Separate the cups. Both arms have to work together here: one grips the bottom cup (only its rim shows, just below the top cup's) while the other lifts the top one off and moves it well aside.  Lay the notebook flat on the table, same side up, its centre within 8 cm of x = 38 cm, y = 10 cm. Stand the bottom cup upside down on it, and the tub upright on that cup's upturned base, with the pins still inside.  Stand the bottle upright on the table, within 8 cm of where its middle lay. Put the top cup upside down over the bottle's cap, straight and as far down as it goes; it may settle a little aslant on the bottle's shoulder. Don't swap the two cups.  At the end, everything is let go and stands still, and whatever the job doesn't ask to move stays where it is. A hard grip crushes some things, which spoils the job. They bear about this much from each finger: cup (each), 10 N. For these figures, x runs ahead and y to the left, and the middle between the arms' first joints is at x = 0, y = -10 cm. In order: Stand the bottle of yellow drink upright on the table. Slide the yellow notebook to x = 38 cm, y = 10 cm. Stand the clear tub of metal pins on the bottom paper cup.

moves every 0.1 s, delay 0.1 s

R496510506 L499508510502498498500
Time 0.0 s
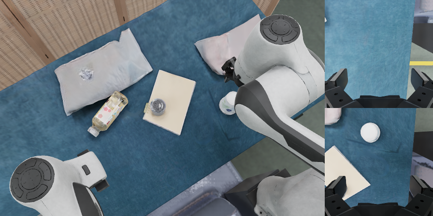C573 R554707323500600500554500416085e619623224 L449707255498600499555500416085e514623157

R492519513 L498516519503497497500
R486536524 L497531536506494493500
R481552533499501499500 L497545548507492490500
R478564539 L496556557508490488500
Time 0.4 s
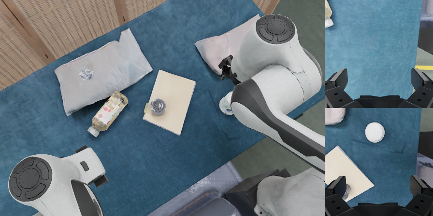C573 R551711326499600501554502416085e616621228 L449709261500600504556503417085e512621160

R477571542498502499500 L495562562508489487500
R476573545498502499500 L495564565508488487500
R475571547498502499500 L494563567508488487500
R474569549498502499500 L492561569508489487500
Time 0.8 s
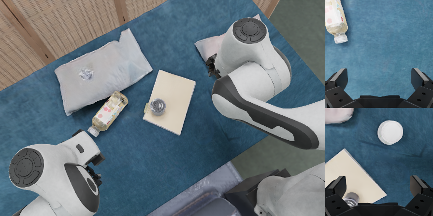C573 R545729337499600501554502416085e604616246 L448725277510598516565505424085e500616176

R473569550498503499500 L490561570508490487500
R473568549498503499500 L488561570508491488500
R473567549499503499500 L487562570509491489500
R476559543499503499500 L487562569509492490500
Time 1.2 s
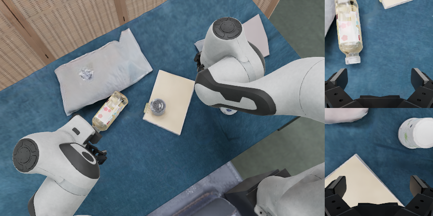C573 R537750351499600501553501415085e589617270 L447742298522593529575503434085e487617200

R479550537 L487562568509492490500
R485533526 L488555560507493492500
R491518517 L489548553506494494500
R495508510 L491533537504497496500
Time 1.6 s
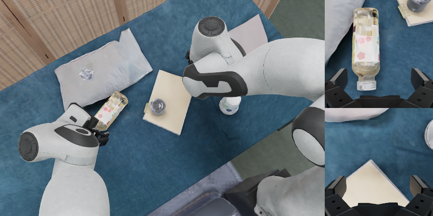C573 R533762358500600499552499415085e580622283 L445754312528589537580500441085e479622218

R497502506 L493520524503499498500
R499501504 L493510513
R500501502 L495505508
R500502501 L497503505
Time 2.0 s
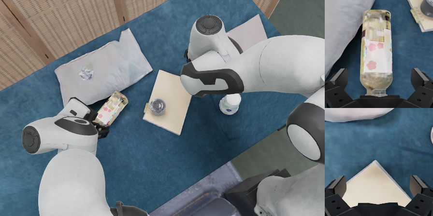C573 R532762360500600500552499414085e579623285 L444760319529587539582499442085e475627226

R500502501 L498504504
R500502501 L499505503
L499505502
L499504502
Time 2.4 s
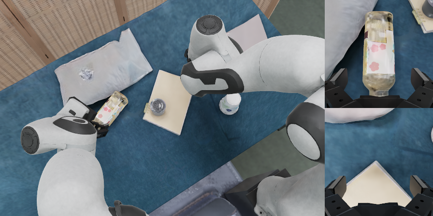C573 R532762360500600500551500414085e579624285 L444760319529587541581500442085e475627226

L499502501
hold
hold
hold
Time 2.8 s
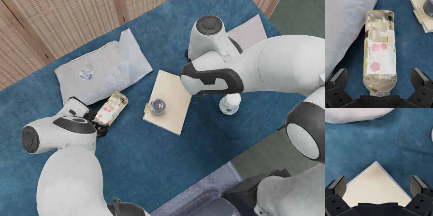C573 R532763360500600500551500414085e579624286 L443761320529587541581500442085e474628227

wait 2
R500513500 L504508504
R501527500 L508517508
R501542500 L511528513
R502552500 L512536516
R501549500 L511538517
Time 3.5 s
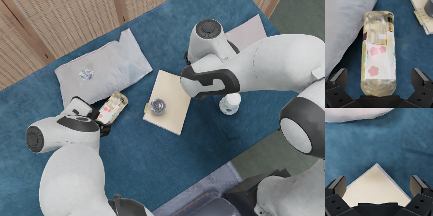C573 R532771360500600500551500414085e576627290 L446766322529586541582500442085e473631230

R501543500 L509536517
R499530502 L505528515
R498519503 L503520513
R498512503 L501512510
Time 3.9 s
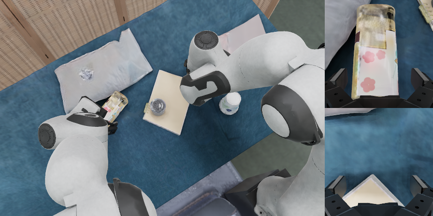C573 R533782360501600500551499414085e572632297 L449775325530586540581499442085e472635236

R498509503 L500507508
R499506502 L500504505
R499504501 L500502504
R499504501 L500502503500501501460
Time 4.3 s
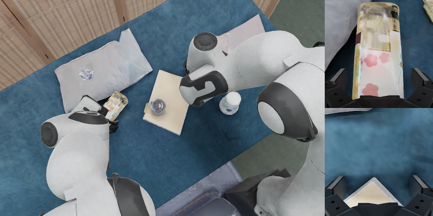C573 R533784360500600500551500414085e571634298 L449777327530586541581499442085e471638238

R499504501 L500501502500501501460
R499504501 L500501502500501501460
R499504501 L500501501500500501460
R499504501 L500501501500500501468
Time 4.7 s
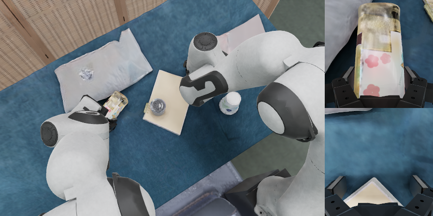C573 R533784360500600500551500414085e571634298 L449777327530586541581500442058e471638238

R499504501 L501502501500500501475
R499504501 L501502500499500501475
R499504501 L501502500499500501475
R499504501
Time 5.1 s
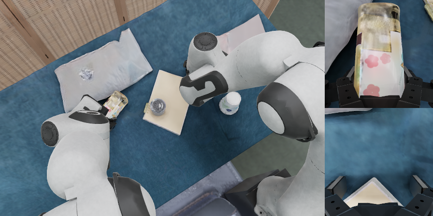C573 R533784360500600500551500414085e571634298 L449777327529586541581500441054e471638238

R499504501
R499504501
R499504501
R499504501 L499490499
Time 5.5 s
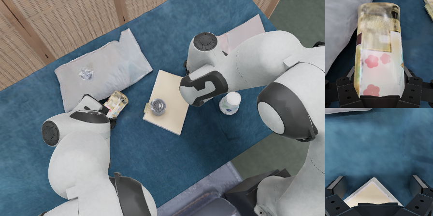C573 R533784360500600500551500414085e571634298 L449777328529587541581501441054e471638239

R499504501 L499479499
R499504501 L489465500
R499504501 L480451501
R499504501 L468440502
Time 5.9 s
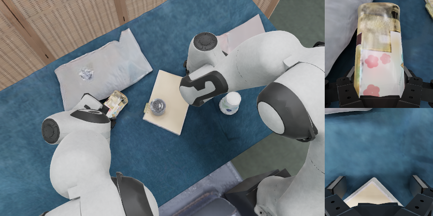C573 R533784360500600500551500414085e571634298 L448776328528588539581501441054e472637238

R499504501 L461433503502499497490
R499504501 L463436502502499496490
R499504501 L467443500502500496490
R499504501 L481458498501500496490
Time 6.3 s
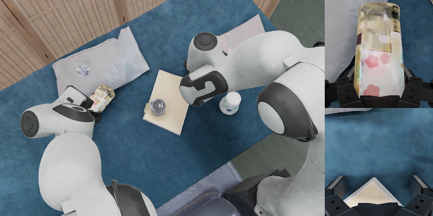C573 R533784360500600500551500414085e571634298 L437763330526588540581502441054e472634234

R499504501 L492470496500500496490
R499504501 L501479495500500496490
R499504501 L504482495500500496490
R499504501 L503482495500500497490
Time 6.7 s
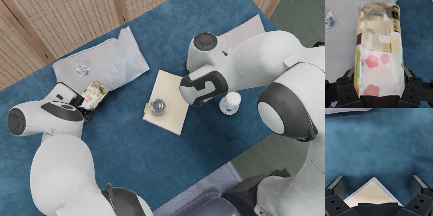C573 R533784360500600500551500414085e571634298 L433759331527587541581502442054e471633232

R499504501 L503482495500500497490
R499504501 L502482495
R499504501 L501485495
R499504501 L500490495
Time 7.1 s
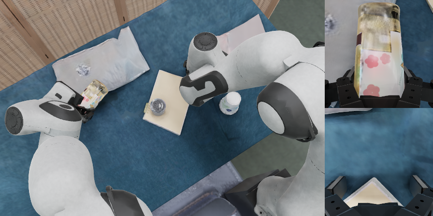C573 R533784360500600500551500414085e571634298 L433756330529587540581500441054e472632231

R499504501 L502497496
R499504501 L503502497
R499504501 L503504499
R499504501 L501503500
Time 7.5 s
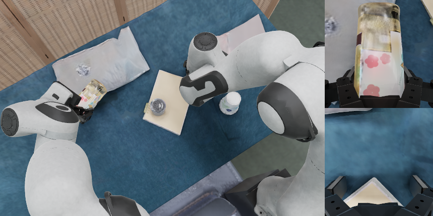C573 R533784360500600500551500414085e571634298 L433754329529587541581500442054e472630229

R499504501 L499502501
R499504501 L497501502
R499504501 L497501502
R499504501 L497501502
R499504501 L497500502
R499504501 L497500502
R499504501 L497501502
R499504501 L498501502
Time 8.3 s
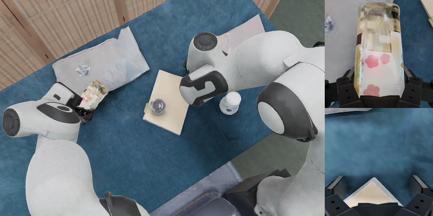C573 R533784360500600500551500414085e571634298 L434754329529587540581500441054e472630229

R499504501 L498501502
R499504501 L499501502
R499504501
R499498501
R499493501
R494493502
R489493501
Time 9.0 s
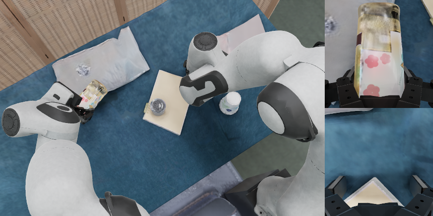C573 R532784361500600500551500414085e571634298 L433754329529587541581500442054e472630229

R484495499
R480496495
R477497485
R477497478
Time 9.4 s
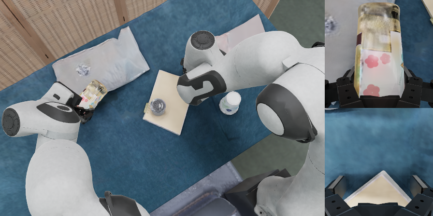C573 R529782362499600502551502414085e570634298 L433754329529587541581500442054e472630229

R477497472
R479497469
R480497466
R481497464
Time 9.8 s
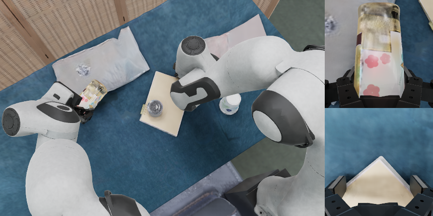C573 R521782357499600502550502414085e567634296 L433754329529587540581500442054e472631229

R482497462
R483497460
R483497459
R484497459
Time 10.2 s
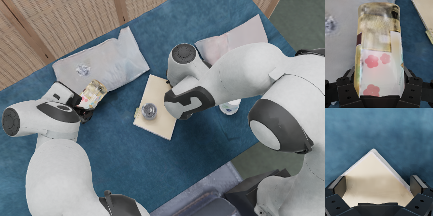C573 R514782349499600501550501413085e564633292 L433754329529587540581500442054e472631229

R484497460
R484497460
R485497461
R485497461
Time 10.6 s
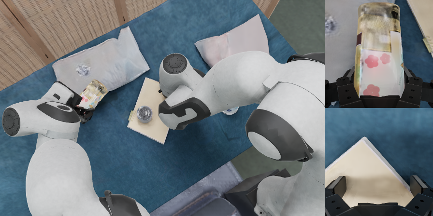C573 R508782340499600501550501413085e562633289 L433754329529587540581500442054e472631229

R485497461
R485497462
R485498462
R485498463
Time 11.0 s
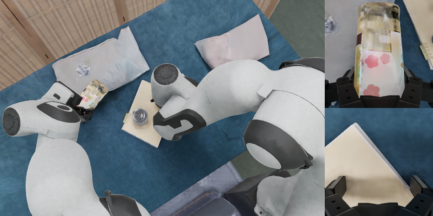C573 R502782333499600500550501413085e560632286 L433754329529587540581500442054e472631229

R486498463
R486499463
R486500464
R485501464
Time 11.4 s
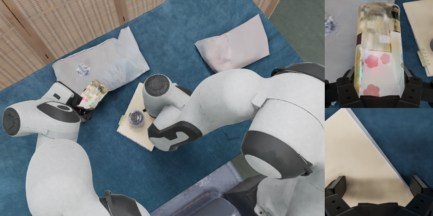C573 R495782324499600500550501413085e557632283 L433754329529587540581500442054e472631229

R485502465
R485503466
R484504468
R483504468
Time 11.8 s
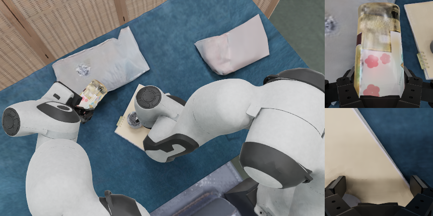C573 R491782316499600500550501413085e556632280 L433754329529587540581500442054e472631229

R482504468
R481505468
R480504468
R480504469
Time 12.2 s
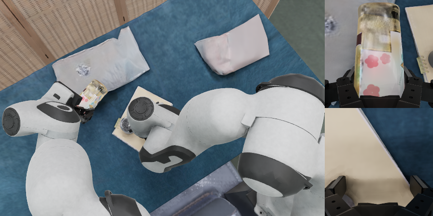C573 R484782307498600500550501413085e553633277 L433754329529587540581500442054e472631229

R480504469
R480504469499498498500
R480504469499498497500
R480504469500498497500
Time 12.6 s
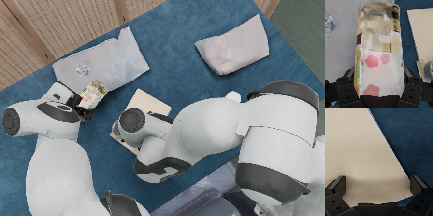C573 R479782300498600500550501414085e551633274 L433754329529587540581500442054e472631229

R481503469500499497500
R481503469500499497500
R487503477500499497500
R493503486500499497500
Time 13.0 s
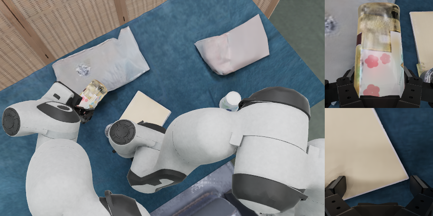C573 R472782291497600500551501414085e548635271 L433754329529587540581500442054e472631229

R499503494500499497500
R502503498500499497500
R503503498500499497500
R503503498
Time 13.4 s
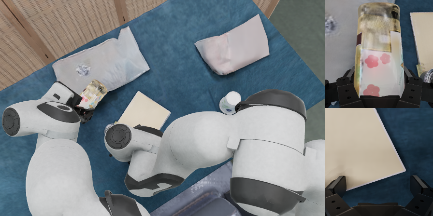C573 R471782290498600500551501414085e548635270 L433754329529587540581500442054e472631229

R502503498
R502503498
R502503498
R502503498
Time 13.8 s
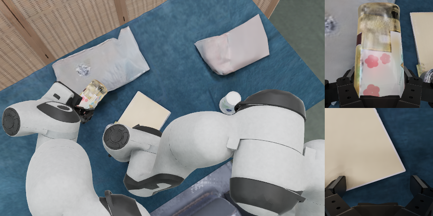C573 R471782290500600500551500414085e548635270 L433754329529587540581500442054e472631229

R502503498
R502503498
R502503498
R507492501
R512482504
R515463510500499499500
R516445516500497500500
R520435538500492502500
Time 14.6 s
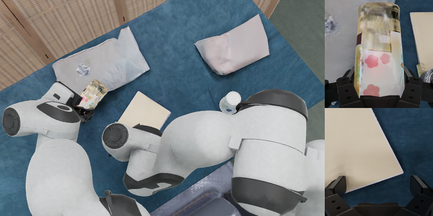C573 R473779291503600500551498414085e550633271 L433754329529587540581500442054e472631229

R526432555500486503500
R534449571500483503500
R539467578499481503500
R540486579499480502500
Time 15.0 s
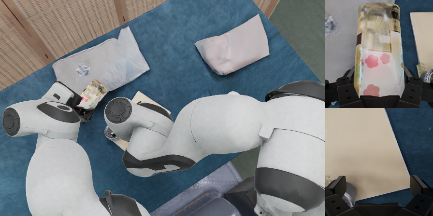C573 R478766307502600500560499420085e558628273 L433754329529587540581500442054e472631229

R538498578499479502500
R534503575499479502500
R528505575499479503500
R519504566499482504500
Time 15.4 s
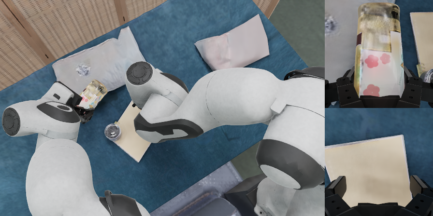C573 R492767333503600500576497435085e563629282 L433754329529587540581500442054e472631229

R513503558500484504500
R504499537500489504500
R497495520500493504500
R493492509500496504500
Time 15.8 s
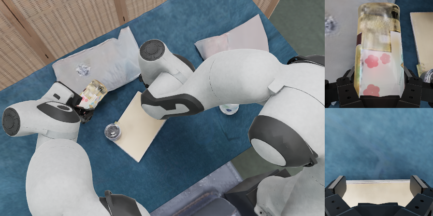C573 R498770347503600499583497444085e563632288 L433754329529587540581500442054e472631229

R492490504500497504500
R494489503500497503500
R495489504500498503500
R497490503501498503500
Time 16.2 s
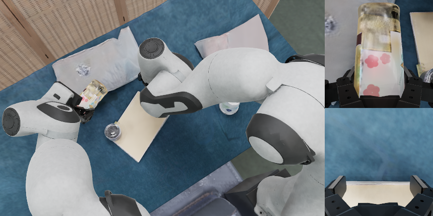C573 R496770347502600499584498445085e562632289 L433754329529587540581500442054e472631229

R499492502
R501493501
R502496500
R503498500
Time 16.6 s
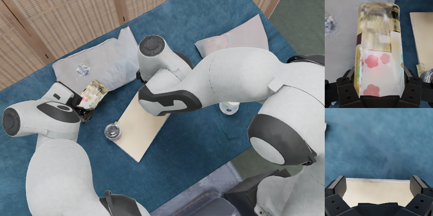C573 R495768348500600499584499446085e563632288 L433754329529587540581500442054e472630229

R504500499
R504501498
R503501498
hold
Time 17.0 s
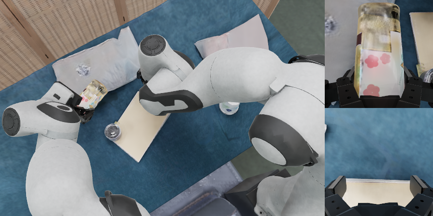C573 R495768348500600499584500446085e563631288 L433754329529587540581500442054e472630229

hold
hold
hold
hold
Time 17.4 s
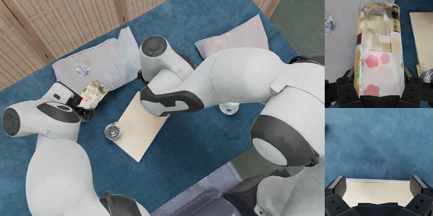C573 R496768348500600500584500446085e563631288 L433754329529587540581500442054e472630229

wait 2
R501512500500502500500
R504523500500504500500
R504535501500504500500
R502544501499504499500
R499541501499504499500
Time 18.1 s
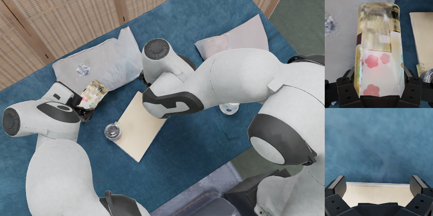C573 R498773347500600500584500446085e562633289 L433754329529587540581500442054e472630229

R497535502499504499500
R494526503500503500500
R493519504500503500500
R492515505
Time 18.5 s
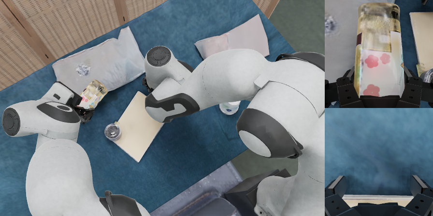C573 R499781346500600500584500445085e559636292 L433754329529587540581500442054e472630229

R492514505
R492512505
R492511505
R492509505
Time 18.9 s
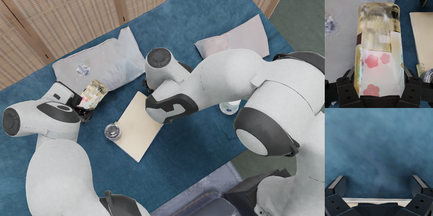C573 R499783346500600500584500445085e558637293 L433754329529587540581500442054e472630229

R492508505
R492507505
R492507505
R493507504
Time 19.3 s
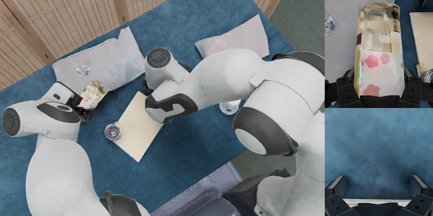C573 R498784347500600500583500444085e558638293 L433754329529587540581500442054e472630229

R496506503
R497505502
R497505502
R497505502
R497505502
R497505502
R497505502
R497505502
R497505502
R497505502
R497505502
R497499502
R497494502
R492494502
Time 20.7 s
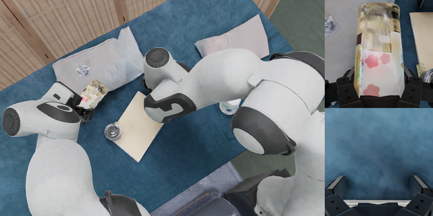C573 R497784348500600500582500443085e557638293 L433754329529587540581500442054e472630229

R489496500
R487498496
R486500492
R485501485
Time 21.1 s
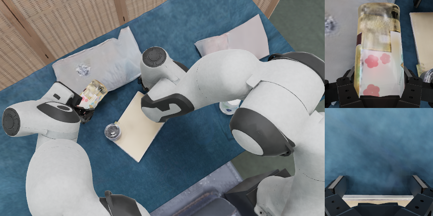C573 R494783348498600501582502443085e556639293 L433754329529587540581500442054e472630229

R485500480
R485500476
R485499472
R485499471
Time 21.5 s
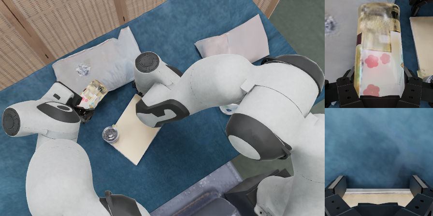C573 R488783343498600501582502443085e554639291 L433754329529587540581500442054e472630229

R485499470
R486499470
R486499470
R486499470
